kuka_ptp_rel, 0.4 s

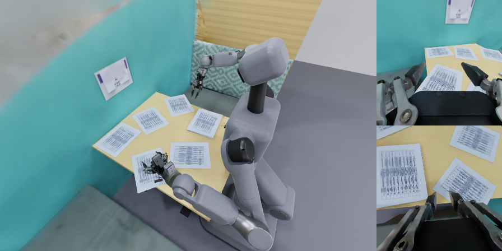R joints -115 -26 65 76 44 9 -65, 510 -378 134, 11 42 -90, 99 2 13, 34. L joints 97 -61 -71 -135 -41 34 25, 415 328 214, 92 -28 -28, -28 -96 3, 88. Camera -23 672 991, 34 -61 -72, -87 -49 0

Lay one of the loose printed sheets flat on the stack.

R: PTP_REL {A1 -2.44, A2 -5.54, A3 -0.52, A4 -1.23, A5 -10.13, A6 8.05, A7 3.30}
R: GRIP(30.3)
